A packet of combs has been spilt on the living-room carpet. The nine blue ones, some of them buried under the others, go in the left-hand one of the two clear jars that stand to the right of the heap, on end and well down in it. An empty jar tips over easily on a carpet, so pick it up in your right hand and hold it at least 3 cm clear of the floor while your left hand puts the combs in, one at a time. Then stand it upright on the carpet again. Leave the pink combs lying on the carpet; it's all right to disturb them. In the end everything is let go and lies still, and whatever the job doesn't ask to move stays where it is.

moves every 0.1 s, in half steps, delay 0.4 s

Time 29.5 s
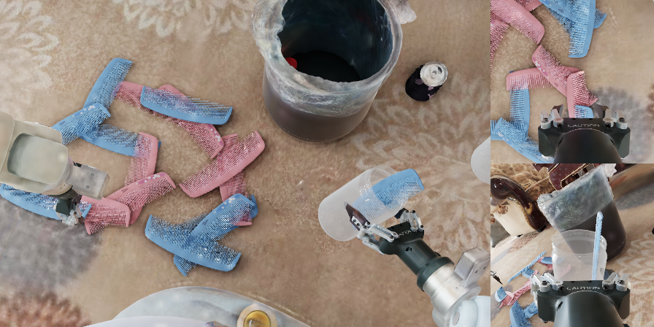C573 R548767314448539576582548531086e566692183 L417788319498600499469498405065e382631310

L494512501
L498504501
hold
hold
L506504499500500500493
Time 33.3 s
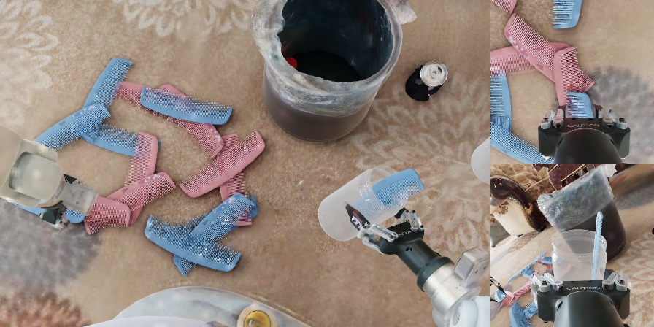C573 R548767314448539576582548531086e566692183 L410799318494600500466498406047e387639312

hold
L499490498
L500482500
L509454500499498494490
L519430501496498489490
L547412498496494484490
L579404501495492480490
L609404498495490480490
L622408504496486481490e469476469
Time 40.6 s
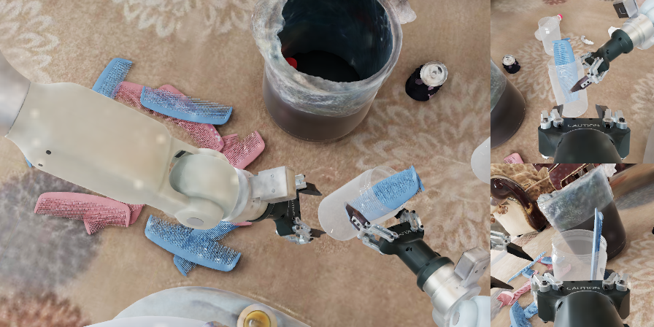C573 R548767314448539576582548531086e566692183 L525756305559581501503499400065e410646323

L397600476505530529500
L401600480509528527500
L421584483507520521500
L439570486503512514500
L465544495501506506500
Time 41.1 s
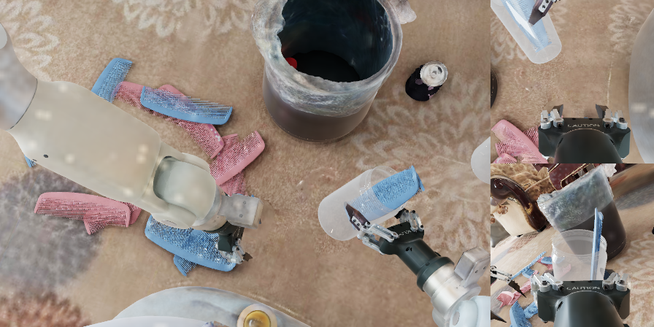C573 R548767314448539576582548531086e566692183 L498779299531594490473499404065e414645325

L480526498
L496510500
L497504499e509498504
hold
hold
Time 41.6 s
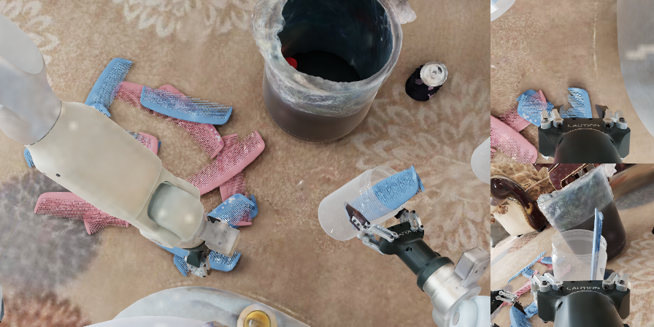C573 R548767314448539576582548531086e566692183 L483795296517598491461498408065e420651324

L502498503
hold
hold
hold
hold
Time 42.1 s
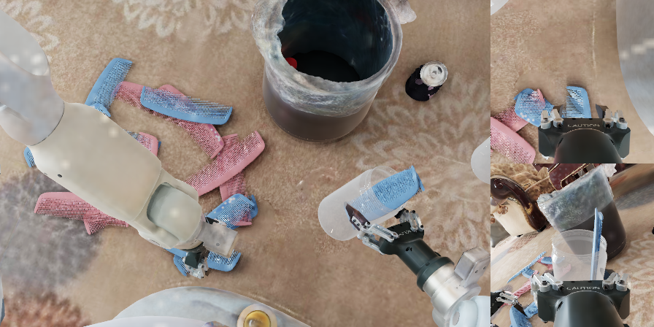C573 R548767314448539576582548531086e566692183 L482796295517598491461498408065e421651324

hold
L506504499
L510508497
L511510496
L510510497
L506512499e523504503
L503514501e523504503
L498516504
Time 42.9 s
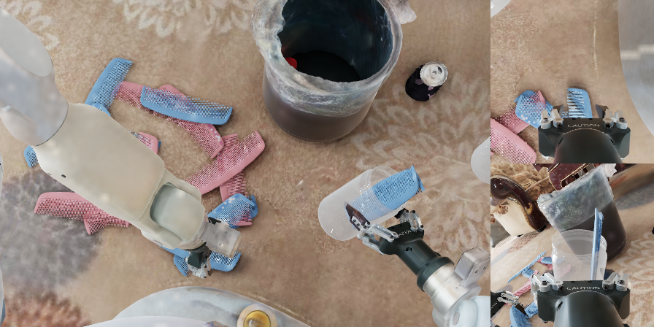C573 R548767314448539576582548531086e566692183 L484797295517598491461498408065e423651324

L498516504
L496518498
L496518498
L496514498
L496508498
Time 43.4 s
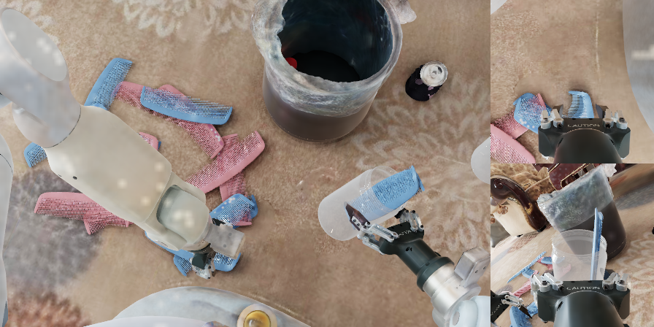C573 R548767314448539576582548531086e566692183 L485800295518598491461499408065e426653324

L498506497
L499508498e513500502
L498508497e515500503
L500500500
hold
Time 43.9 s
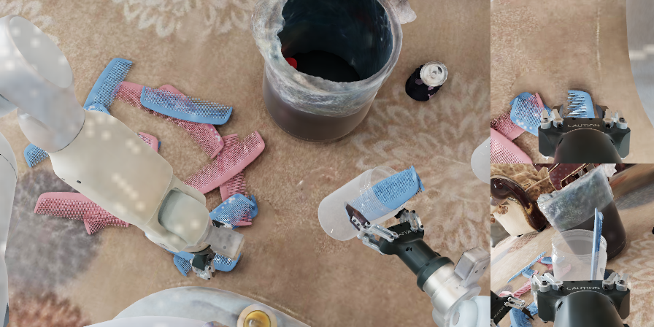C573 R548767314448539576582548531086e566692183 L485803295518598491461499408065e428655323

hold
hold
L500500500500500500460
L500498500500500500460
L496498498500500500460
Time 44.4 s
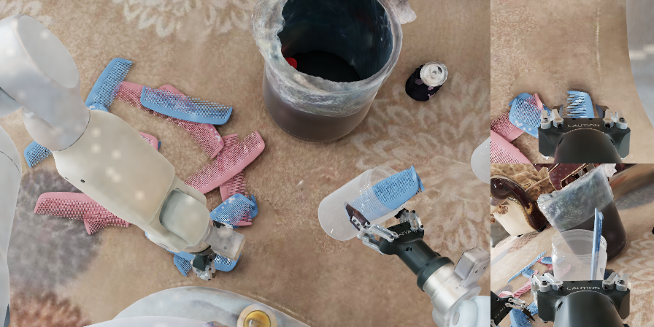C573 R548767314448539576582548531086e566692183 L485803295518598491461498408066e429654324

L496500498500500500460
L496500498500500500460
L499500498500500500460
hold
L499492498
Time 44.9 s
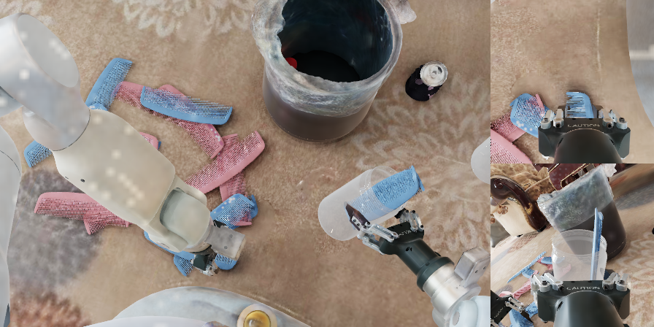C573 R548767314448539576582548531086e566692183 L486803295518598491461499408049e429654324

L499482498
L509450504496498493490
L517422506495496487490
L539398512494492481490
L562384508492488477490
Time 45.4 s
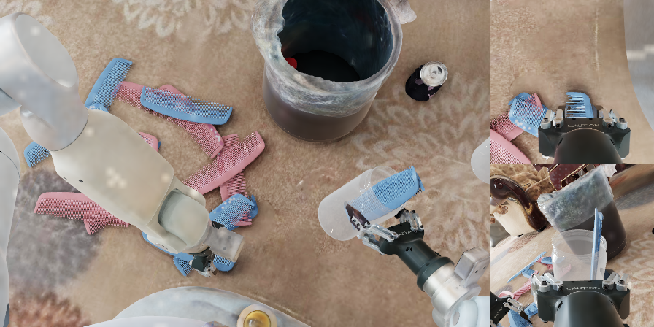C573 R548767314448539576582548531086e566692183 L485802294517598491461498408049e428653324

L586378518491482475490
L596378519492480474490e446464494
L601380523494480473490e447476489
L598382522494478473490
L601382523496478472490
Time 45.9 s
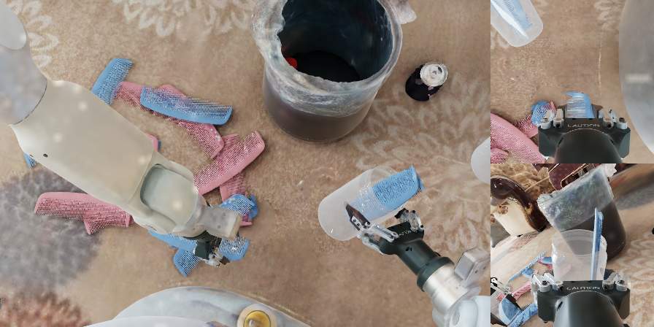C573 R548767314448539576582548531086e566692183 L494778298533594487470498405049e416640327

L603382524496478472490
L603386524498480471490
L605388527499478470490e491516492
L605392527499476470490e500528491
L606396525501476469490
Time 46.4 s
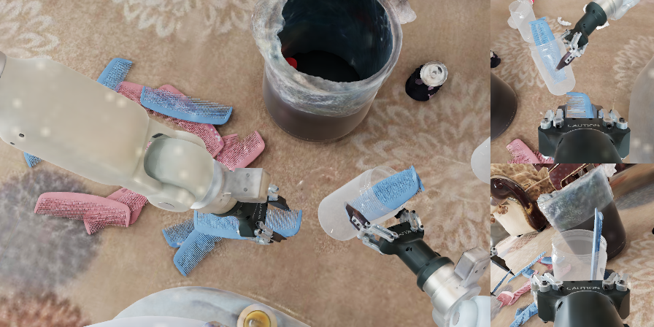C573 R548767314448539576582548531086e566692183 L518750303555583492489497401049e407636325

L612398523504476470490
L614400522504476470490
L615404524508476470490e559556499
L614410527513476470490e570564494
L607438526512480472490
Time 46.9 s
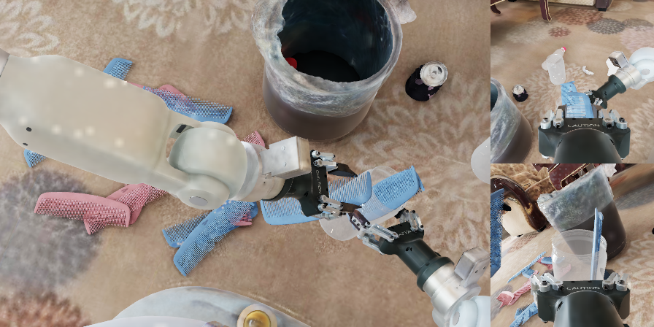C573 R548767314448539576582548531086e566692183 L541726310573568506509499400049e409640324

L597464530512482477490
L576508533509488483490
L564534528505496485490
L536540528503498494490
L522532518502498496490e515526487
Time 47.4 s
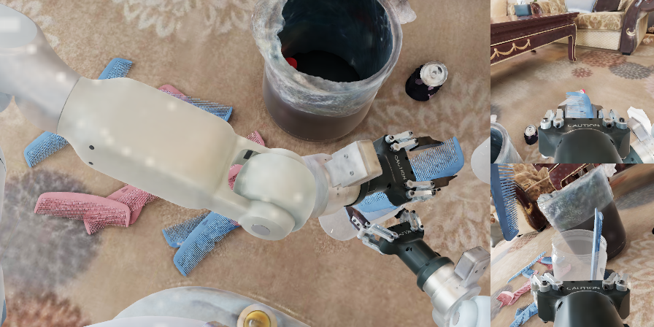C573 R548767314448539576582548531086e566692183 L569707316584546527529503404049e425652324

L512510509e506518490
L505504504
L505494504
L504494502
L505494501
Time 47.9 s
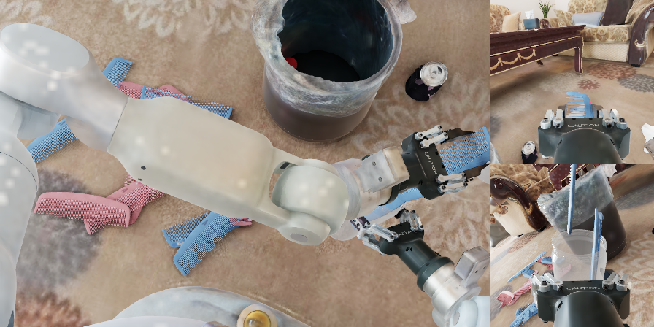C573 R548767314448539576582548531086e566692183 L581713321587537532533505406049e435660321

L504494500
L503494501
hold
hold
hold
hold
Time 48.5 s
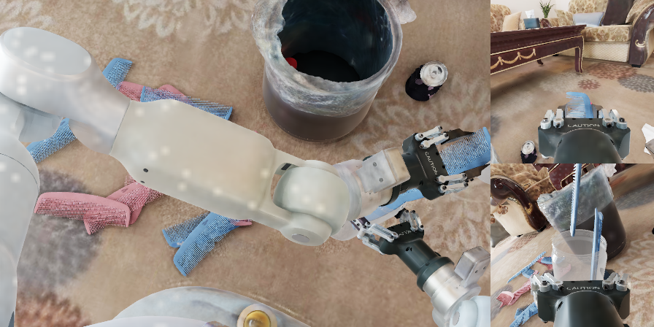C573 R548767314448539576582548531086e566692183 L581713321587537532533505406049e435661321

L495506499500502496490
L488512495501504490490
L472544495501504495490
L464564493501502497490
L458582494
L454596492
L452602493e473540465
L453602494e473542460
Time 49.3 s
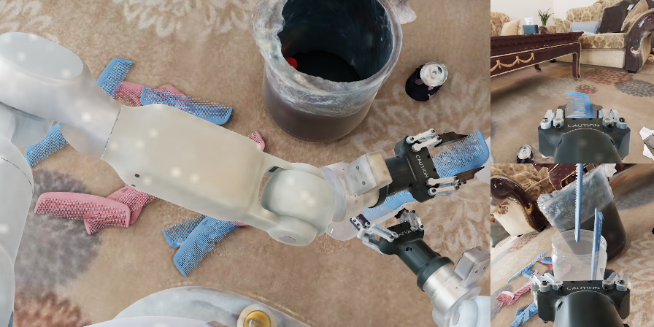C573 R548767314448539576582548531086e566692183 L579716320590531530531504405049e432663319

L459592496
L466578496
L477556497
L486540496
L494520497500500500518
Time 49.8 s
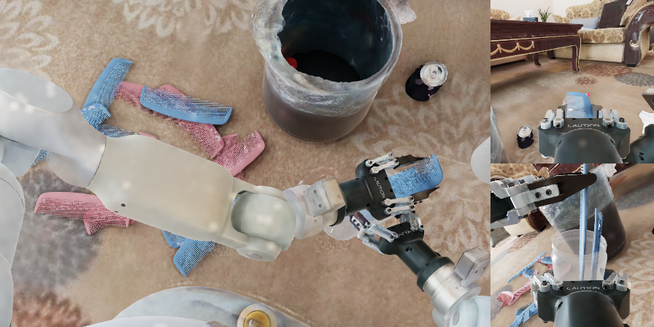C573 R548767314448539576582548531086e566692183 L568739318590530530531503405049e426671312

L494512497500500500518
L495510496501502502516
L498508497501502502506
L497506499
L497504499
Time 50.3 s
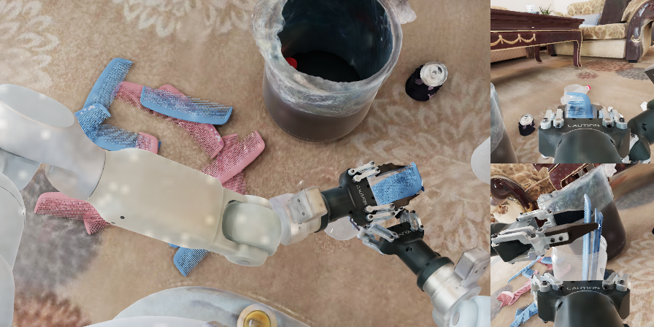C573 R548767314448539576582548531086e566692183 L565747318590530531531503405055e426674309

L499504498
hold
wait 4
L495496499
L491490496
L473474493498498501500
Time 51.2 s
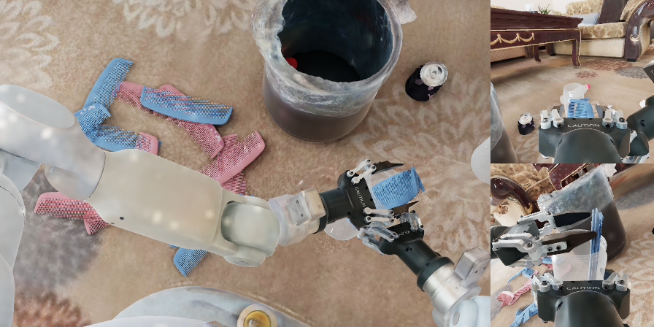C573 R548767314448539576582548531086e566692183 L565748318590531530530504405065e424673309

L456458488
L426458496493498508500
L404468506488498516500
L389486527485496522500
L381504533484496528500e397438489
L375514544485496530500e403440479
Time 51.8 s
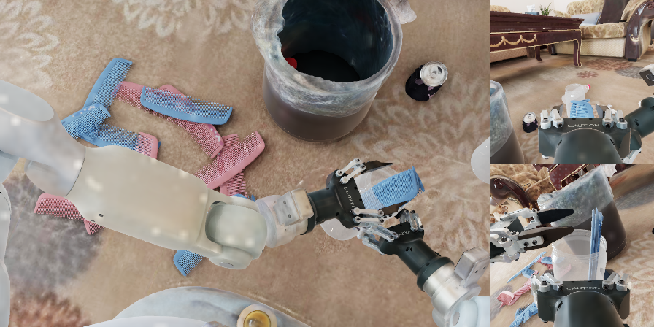C573 R548767314448539576582548531086e566692183 L557743317589533531531504405065e418669310

L374518546485494530500
L377522547486494529500
L378522549487496530500
L375530551487496530500
L377534551489494529500e456464475
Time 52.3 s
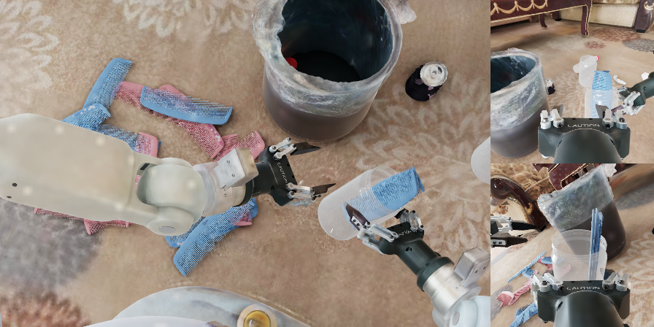C573 R548767314448539576582548531086e566692183 L526744325577558527534499406065e394654310

L374544549488494532500e463476475
L376546550487494530500
L377548551487494530500
L375552555487494530500
L377558551489494529500
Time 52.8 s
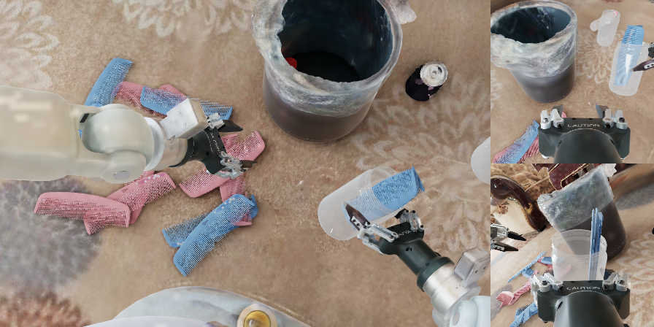C573 R548767314448539576582548531086e566692183 L490754337553582520538498408065e381640306

L376562552489494529500
L380566548486496529500
L379566550487494530500
L377568551487494530500
L380570548488494528500
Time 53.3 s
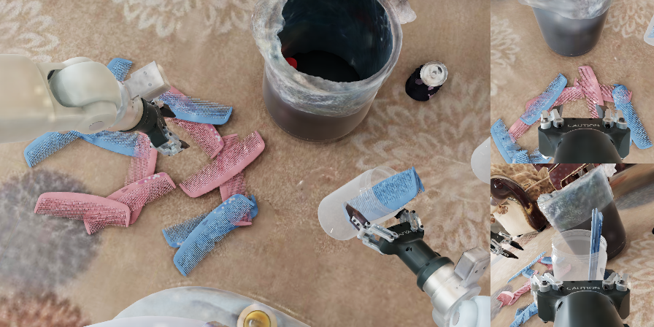C573 R548767314448539576582548531086e566692183 L459767348529595511542497409065e380637306

L383568549490494527500
L389568543489496525500
L414560535492496518500
L433552529498496513500
L458536515499498507500
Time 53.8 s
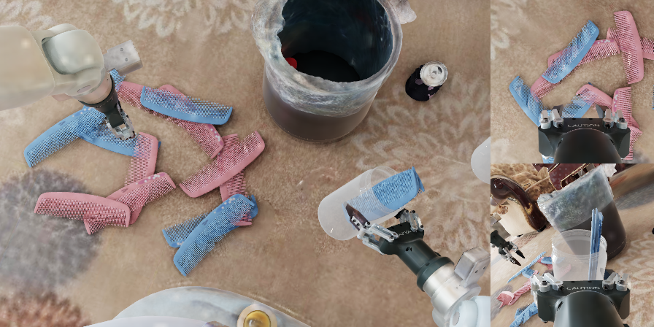C573 R548767314448539576582548531086e566692183 L434783358507600500545497411065e388642311

L478522506
L493510504
L497504499e506496506
hold
hold
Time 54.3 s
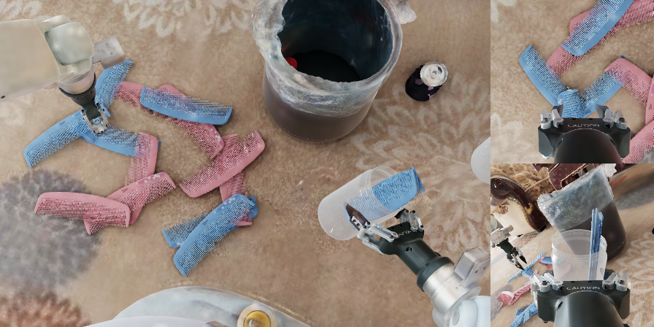C573 R548767314448539576582548531086e566692183 L418795364495600495548498412065e398649315

hold
hold
hold
hold
hold
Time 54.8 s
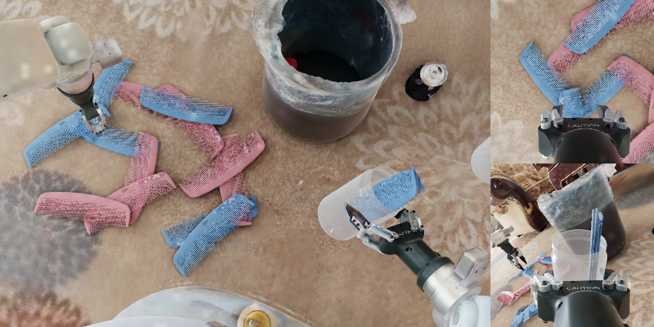C573 R548767314448539576582548531086e566692183 L417796364495600495548498412065e400650316

L502502503499496498491
L501504511499492498491
L498504513500492500494
L495504512501492502500
L497504511500490500500
L497504511500492500500e519500510
L495502512500490500500e520498511
L494502517501492502500
L493502516501492502500
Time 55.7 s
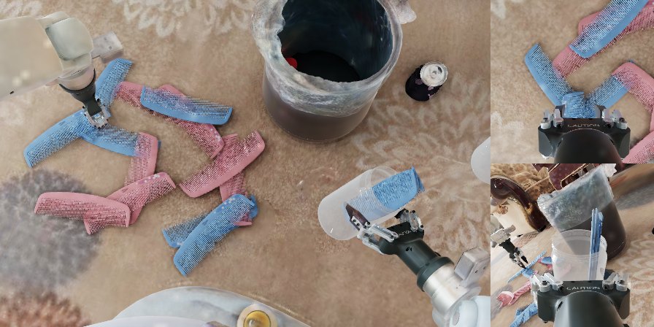C573 R548767314448539576582548531086e566692183 L418797367496600495553498415058e402651316

L494504506
L496506500
L497508499
L499508498
L497506499e516498507
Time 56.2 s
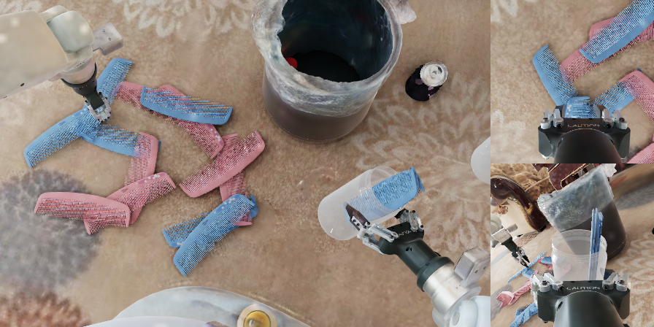C573 R548767314448539576582548531086e566692183 L418797369497600495559498419058e405652318

L497506499e517496509
L493504504
L495504503
L497504502
L496504498
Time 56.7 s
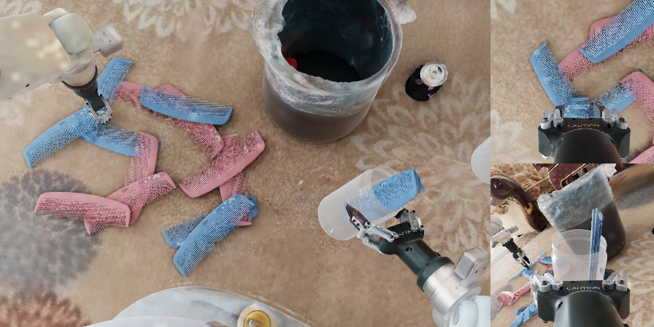C573 R548767314448539576582548531086e566692183 L418799369497600494560497420058e407653318

L496504498
L496506498
L496506498
L500500500
hold
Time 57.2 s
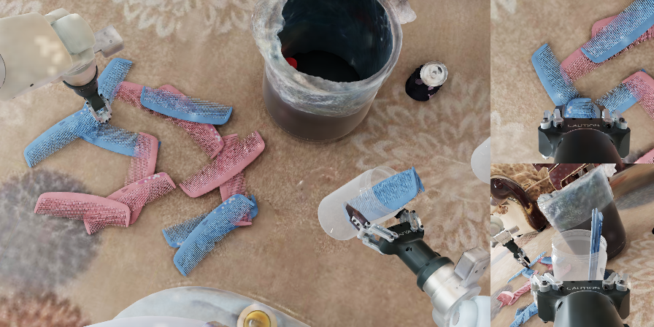C573 R548767314448539576582548531086e566692183 L418800370497600495559498419058e409653319

hold
hold
L499500498500500500460
L499498498500500500460
L501500495499500498460
L501502497500500500460
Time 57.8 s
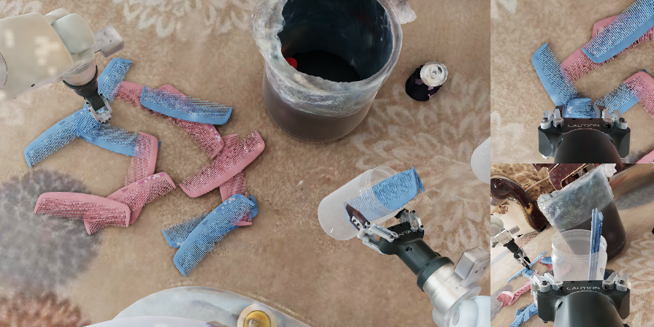C573 R548767314448539576582548531086e566692183 L417800370497600495559498420058e410654319

L501500497500500500460
L501500497500500500460
hold
hold
hold
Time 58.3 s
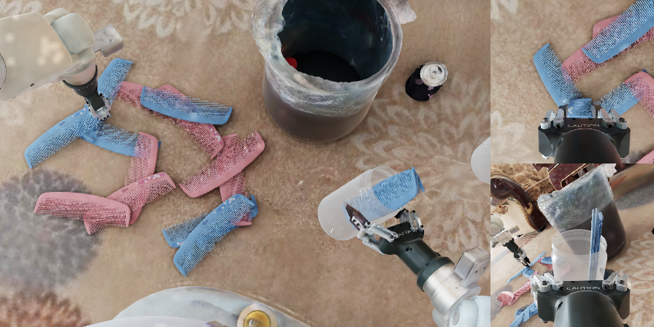C573 R548767314448539576582548531086e566692183 L417800370496600495559498420046e409653319

L500492500
L500482500
L505450501503500494490
L514424504507500489490
L543406491511500487490
L581402477512504484490
L613404463510506481490
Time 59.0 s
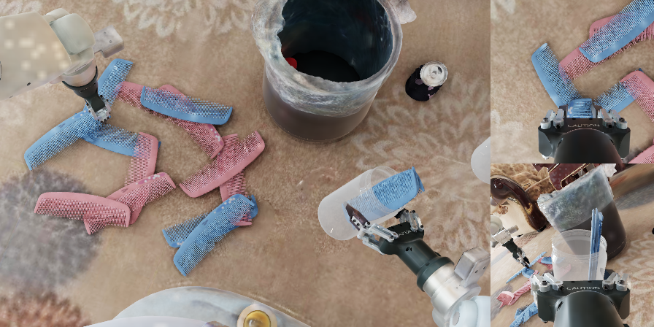C573 R548767314448539576582548531086e566692183 L418798369497600495559497419046e406650319

L619406462508504482490e457444485
L621406461509506483490e470452487
L616406461510506485490
L616410457510504485490
L621410461510506485490
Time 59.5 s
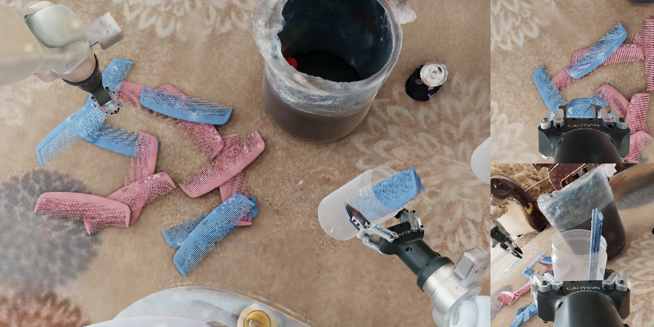C573 R548767314448539576582548531086e566692183 L435773364511599505559498419046e388633314

L621408461509506483490
L617408463511504482490
L617414463512504484490
L621416461512506484490e521486520
L627418460511506482490e532488528
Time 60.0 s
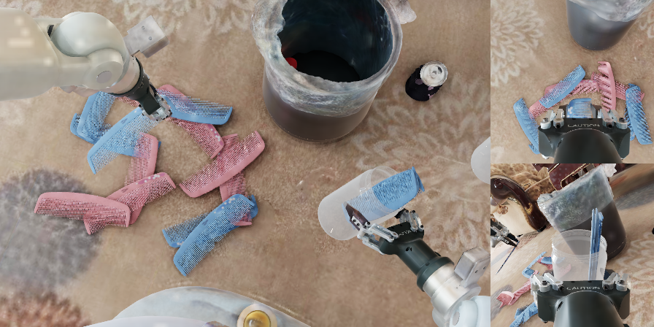C573 R548767314448539576582548531086e566692183 L461753355522597512556497417046e383626312

L622422460511506482490
L621426458511506482490
L625424461511504482490
L629428459511504482490
L629432459512506481490
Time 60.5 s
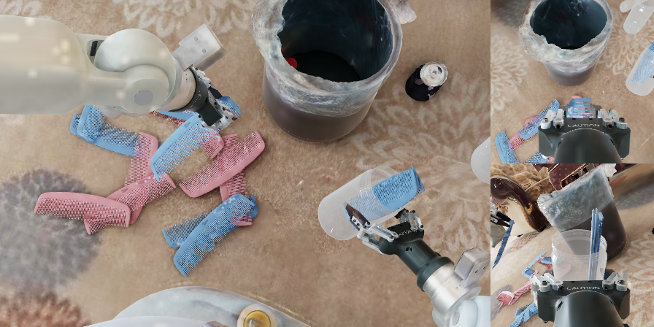C573 R548767314448539576582548531086e566692183 L490733345536591519553497415046e387625316

L628436457512506481490
L628442457512504484490
L630444458514504485490
L630446458516504484490
L627450460518504487490
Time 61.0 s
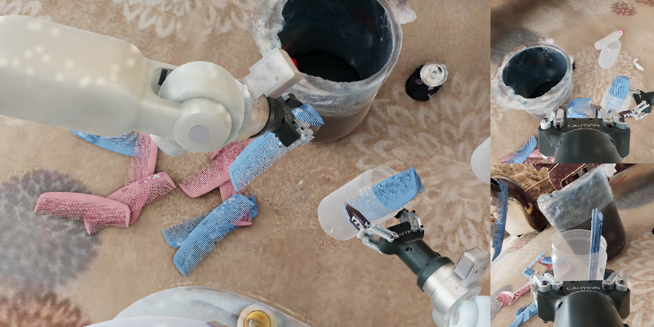C573 R548767314448539576582548531086e566692183 L522716334550583526549498413046e403628324

L630452461522506490490
L621470475521504488490
L608490487516502488490e594548483
L579524510513500490490e557554479
L562542520508500491490
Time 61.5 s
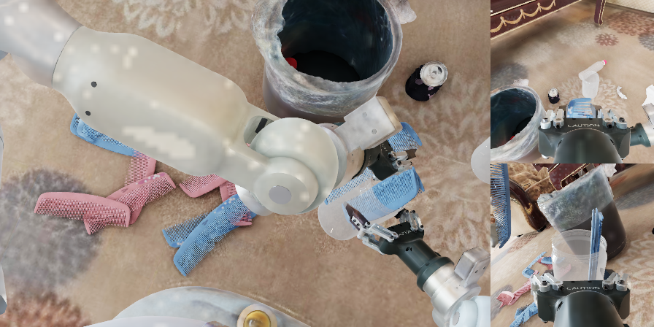C573 R548767314448539576582548531086e566692183 L555703322561572534545504411046e430635331

L535542526504498495490
L523530519502498496490
L511512515
L500506509
L501498506
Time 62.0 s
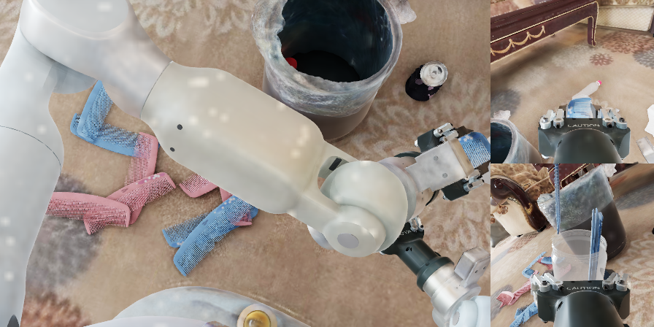C573 R548767314448539576582548531086e566692183 L579706320569561540543510410046e450644328

L501498506
L501498506
L501498506
L500498504
hold
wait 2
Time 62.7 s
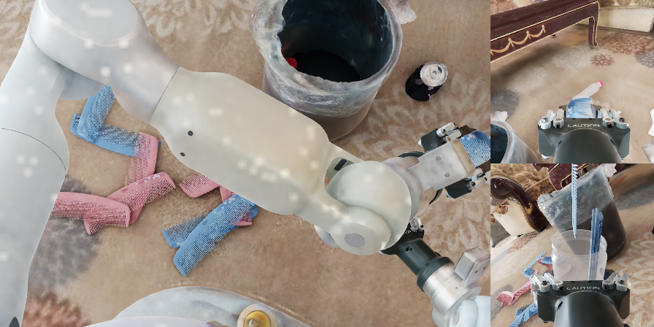C573 R548767314448539576582548531086e566692183 L580708321569560541544510411046e452646328

hold
L498510501
L497518499499502503490
L485542495
L475558493
L460584486e469550481
L455592482e463558475
L450606480
L449606483
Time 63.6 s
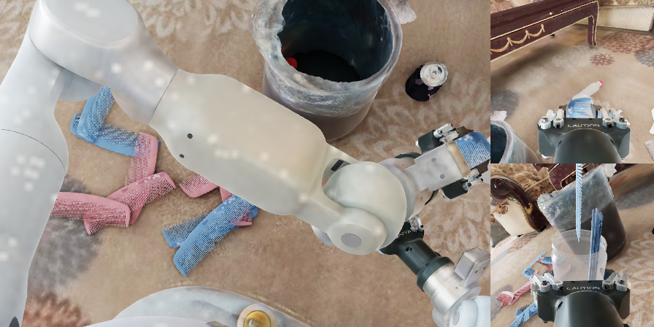C573 R548767314448539576582548531086e566692183 L578714321569560540543511410046e450649326

L453596486
L458584487e471544473
L474558492e477536476
L480542498
L493516499500500500521
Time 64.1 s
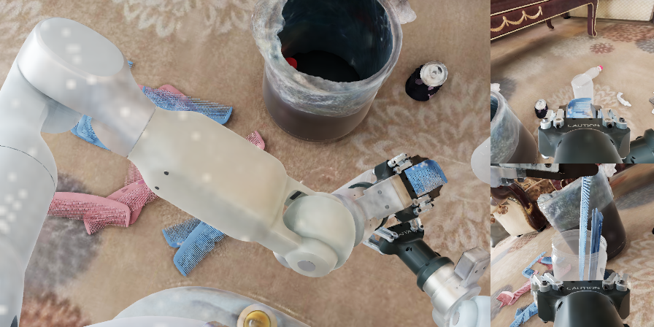C573 R548767314448539576582548531086e566692183 L568735318569560540543511410046e443659322

L493510499500500500521
L496506498500500500518
L496506498498500501507
L498504497
hold
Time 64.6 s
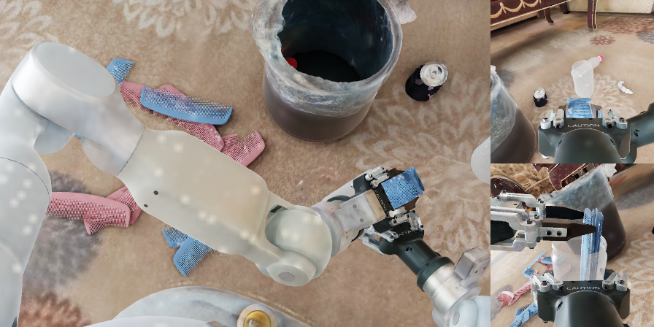C573 R548767314448539576582548531086e566692183 L564746316569560540543511410053e439664318

hold
hold
L494496497
L491490496
L471470494
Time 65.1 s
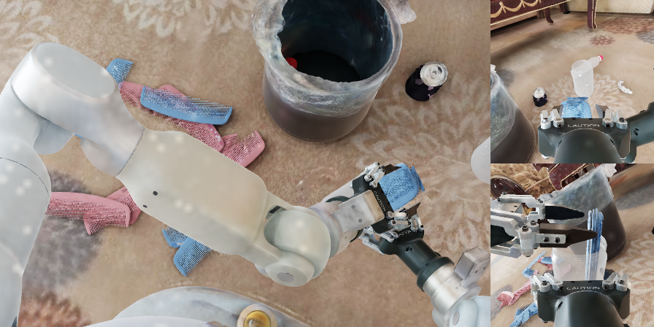C573 R548767314448539576582548531086e566692183 L563746316569560540543511410065e438664319

L456454491498498501500
L428460507492492502500
L411468521487490501500
L390492553484484504500e384472490
L385508565481482504500e382474480
L382522572482480505500
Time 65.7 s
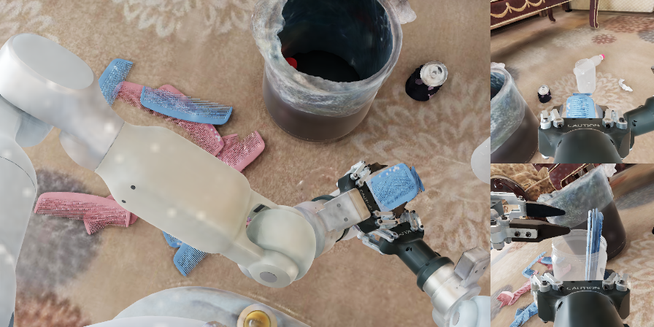C573 R548767314448539576582548531086e566692183 L555741315568562540544509411065e431661320

L381526575484480509500
L386526574488480511500
L383528578491480512500e429476469
L384536575491480512500e434482464
L380544576491480512500
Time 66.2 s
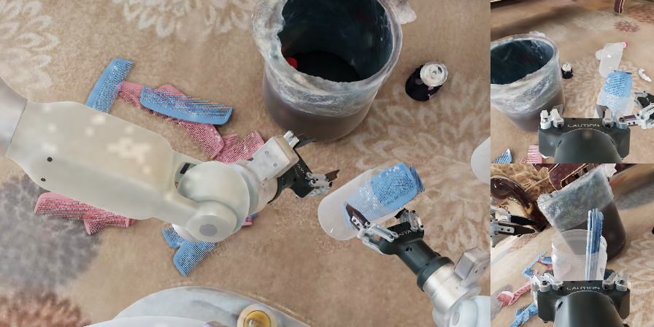C573 R548767314448539576582548531086e566692183 L523744331557572539559498419065e404652316

L384546575490482510500
L379550578490480510500
L381552582491480512500
L383556578491482512500e479502480
L383560578490480510500e485512481
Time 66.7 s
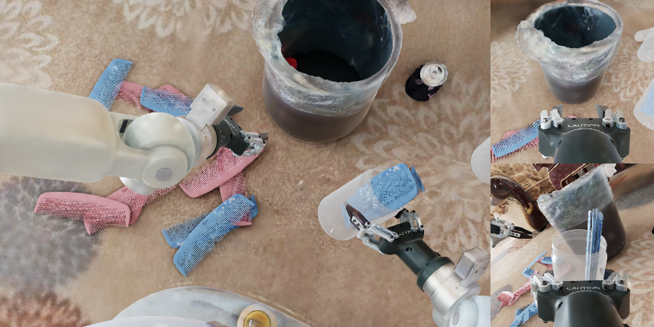C573 R548767314448539576582548531086e566692183 L493754348542581540571497430065e389646310

L380566576489480509500
L383568574489482509500
L382568576490480510500
L385572573488480511500
L385574573489482509500
